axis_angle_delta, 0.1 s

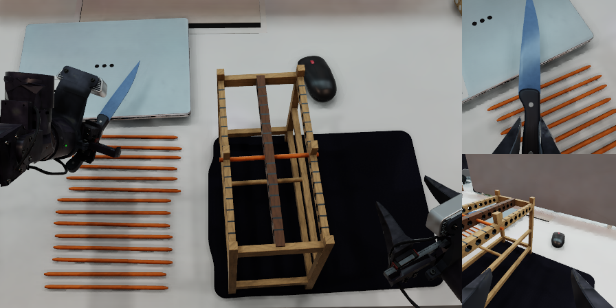R 276 -245 204, 91 40 -11, 41 -91 7, 73. L 472 198 86, 56 -28 -78, -43 -90 1, 19. Camera 0 2 830, 49 -3 -87, -6 -100 1

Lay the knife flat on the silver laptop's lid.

right position: 1.7 3.0 1.6; rotation: -0.26 0.18 0.95 21.2; gripper: 3.3
left position: 6.4 1.0 0.2; rotation: 0.00 0.00 -1.00 12.0; gripper: 0.0
